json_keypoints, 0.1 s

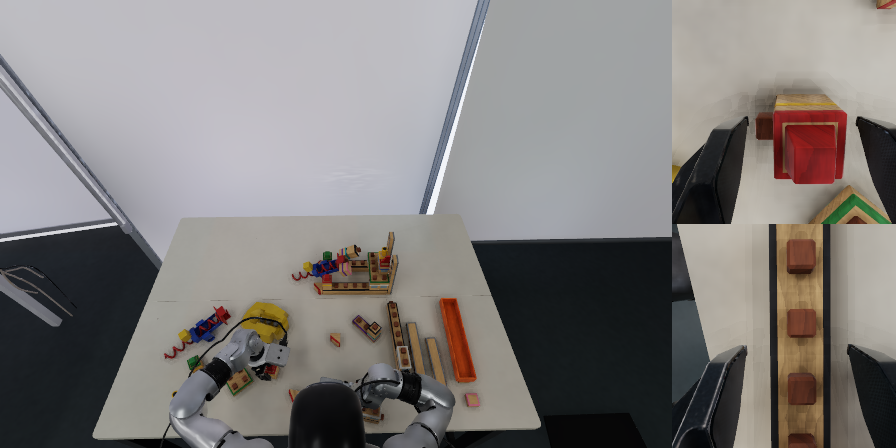R 170 -11 50, 10 49 -87, 97 -23 -1, 47. L 272 161 40, -6 -27 -96, -98 22 0, 55. Camera -64 -9 1015, 67 -3 -74, -4 -100 0
{"right": {"points": [157.3, -69.2, 154.2, 136.8, -2.8, 50.7, 202.5, -18.2, 49.8]}, "left": {"points": [278.9, 193.5, 155.5, 235.4, 169.4, 40.1, 308.3, 152.9, 40.3]}}

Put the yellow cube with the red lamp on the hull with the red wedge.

{"right": {"points": [157.3, -69.3, 154.1, 136.7, -2.9, 50.5, 203.0, -18.5, 49.7]}, "left": {"points": [278.3, 194.2, 150.1, 236.0, 171.3, 34.3, 306.5, 155.5, 34.3]}}
